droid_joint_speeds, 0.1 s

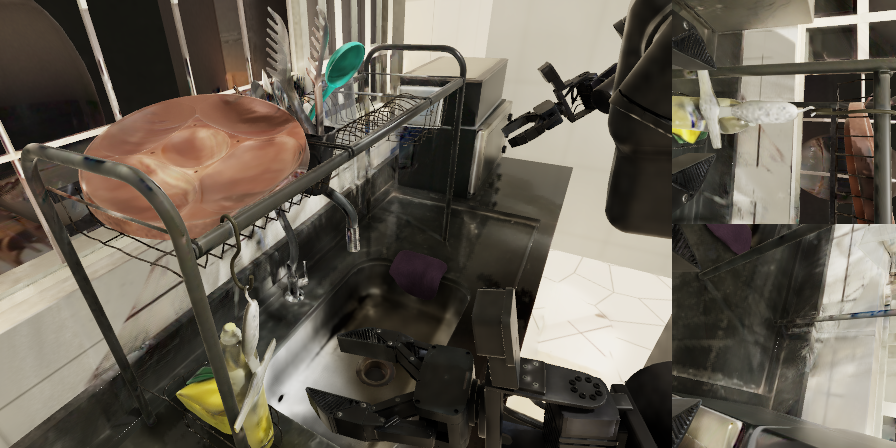R joints 35 -8 -53 -137 -4 40 68, 284 -427 265, 75 30 -59, 36 -93 -2, 103. L joints 64 19 38 -119 45 -17 -14, 267 525 294, 98 14 -16, 14 -99 0, 75. Camera 80 769 666, 48 -72 -51, -84 -54 -4

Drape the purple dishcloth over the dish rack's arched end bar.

[0.12, -0.03, 0.79, 0.09, 0.14, -0.06, -0.71, 0.00, 0.00, 0.00, 0.00, 0.00, 0.00, 0.00, 0.00, 0.26]
